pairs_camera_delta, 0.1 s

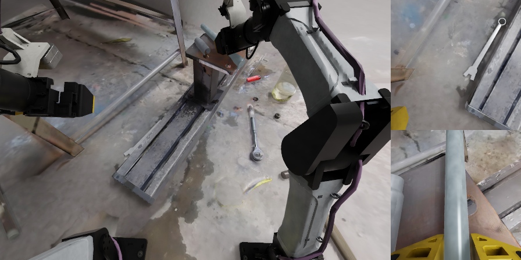R 88 -272 511, -39 -23 89, 87 -40 28, 19. L -279 -52 339, 1 6 100, 100 2 -1, 94. Camera 577, -1 -53 -84

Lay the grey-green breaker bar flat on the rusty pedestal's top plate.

R: position x=+0 y=+4 z=+6 rotation rx=-1.1 ry=+0.3 rz=+0.4 grip=+18 | L: position x=+0 y=+0 z=+0 grip=+1
